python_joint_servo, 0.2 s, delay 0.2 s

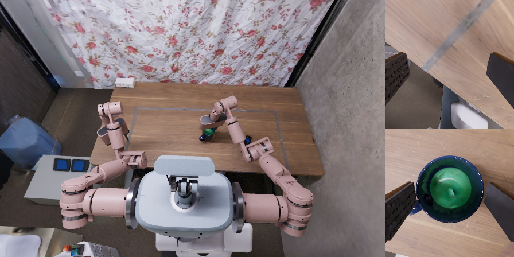R joints -39 98 66 -71 12 106 12, 553 -115 126, 25 6 -97, 27 -96 1, 76. L joints -129 -107 84 -103 26 138 -28, 426 420 127, 1 0 -100, 67 -75 1, 82. Camera -176 -22 1248, 54 1 -84, 4 -100 1
right.servo_j([-0.676, 1.710, 1.158, -1.239, 0.203, 1.850, 0.217])
right.gripper.move(0.076)
left.servo_j([-2.245, -1.859, 1.469, -1.801, 0.447, 2.413, -0.481])
left.gripper.move(0.082)

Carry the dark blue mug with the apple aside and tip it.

right.servo_j([-0.654, 1.741, 1.148, -1.282, 0.200, 1.919, 0.251])
